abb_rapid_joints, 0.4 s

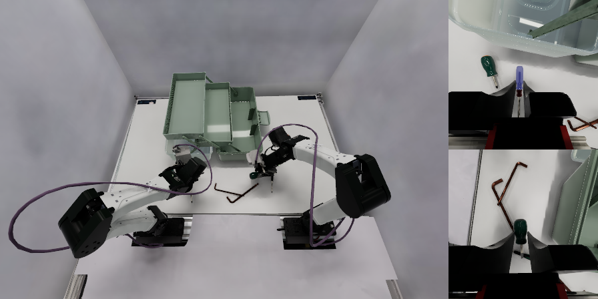R joints 24 88 50 -41 -44 -74, 214 -109 76, -15 68 -71, 98 21 0, 28. L joints -46 66 26 -19 -38 -46, 224 201 63, 72 16 -68, 21 -98 -1, 16. Camera -119 23 854, 51 2 -86, 0 -100 -2
T_ROB_R: MoveAbsJ [23.7,88.4,50.1,-40.6,-43.5,-73.8], vmax, fine, tool0;
T_ROB_R: g_MoveTo 28.4;
T_ROB_L: MoveAbsJ [-46.0,66.0,25.8,-19.2,-38.4,-46.2], vmax, fine, tool0;
T_ROB_L: g_MoveTo 16.1;

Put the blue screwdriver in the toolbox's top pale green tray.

T_ROB_R: MoveAbsJ [22.8,86.6,51.0,-42.1,-44.2,-71.2], vmax, fine, tool0;
T_ROB_R: g_MoveTo 18.1;
T_ROB_L: MoveAbsJ [-46.5,64.4,29.7,-26.8,-37.7,-47.4], vmax, fine, tool0;
T_ROB_L: g_MoveTo 1.4;
